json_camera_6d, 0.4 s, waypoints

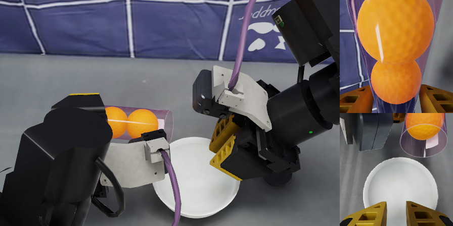R 58 48 553, -70 43 57, 4 -78 63, 15. L -92 13 576, 8 -48 88, 7 88 47, 41. Camera 583, 0 -59 -81
{"right": {"position": [0.058, 0.048, 0.553], "rotation": [-0.717, -0.458, -0.525, 0.036, -0.776, 0.629], "gripper": 0.015}, "left": {"position": [-0.092, 0.013, 0.576], "rotation": [0.994, -0.019, -0.106, 0.067, 0.880, 0.471], "gripper": 0.041}}

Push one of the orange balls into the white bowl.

{"right": {"position": [0.051, 0.032, 0.549], "rotation": [-0.704, -0.457, -0.543, 0.059, -0.800, 0.597], "gripper": 0.015}, "left": {"position": [-0.104, 0.014, 0.576], "rotation": [0.996, -0.062, -0.059, 0.084, 0.860, 0.503], "gripper": 0.000}}
